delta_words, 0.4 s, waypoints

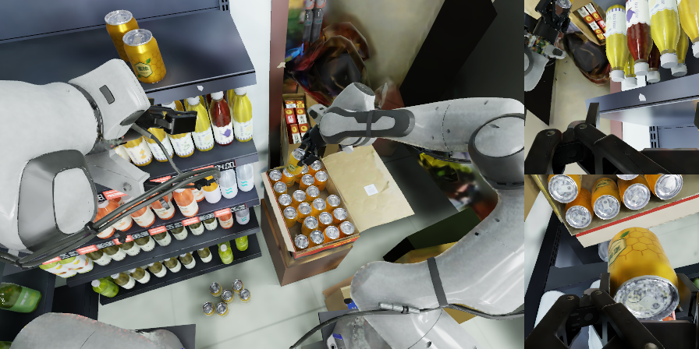R 142 840 629, -44 90 -4, -5 -7 -100, 64. L -167 377 392, 29 62 73, -93 0 37, 89. Camera 410, 0 84 55, 100 0 0

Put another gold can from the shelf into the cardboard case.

R right 7 down 165 away 43 tipaway 1 cw 25 tipright 11 close 41 L left 93 up 26 away 51 tipaway 8 ccw 11 tipright 2
